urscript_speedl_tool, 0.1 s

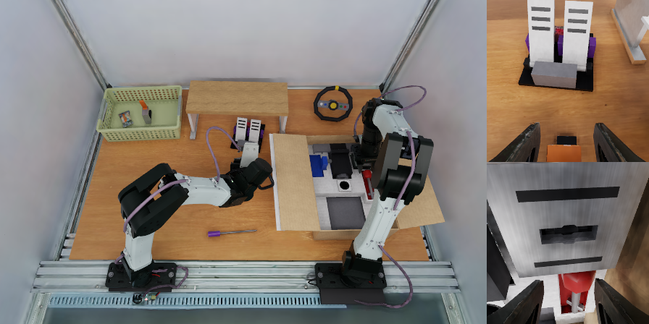R 404 893 492, 15 96 -26, 99 -15 2, 38. L 13 879 519, 8 51 86, 100 0 -9, 40. Camera 961, 0 86 50, 100 0 0

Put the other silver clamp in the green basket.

speedl(in_tool([-0.036, 0.013, -0.073, 0.27, 0.63, -0.03]), a=5) # right
rq_move(148) # right
speedl(in_tool([0.000, 0.000, 0.000, 0.00, 0.00, 0.00]), a=5) # left
rq_move(146) # left
